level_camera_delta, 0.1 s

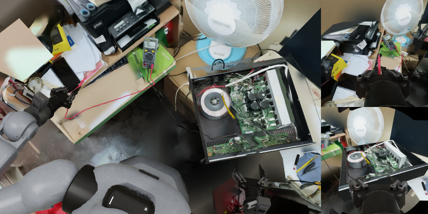R 356 1105 37, 15 58 80, 99 -4 -16, 90. L -329 1017 335, 39 65 65, 81 10 -58, 11. Camera 1255, 0 97 24, 100 0 0

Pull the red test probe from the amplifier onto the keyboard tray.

L534555520488502505489
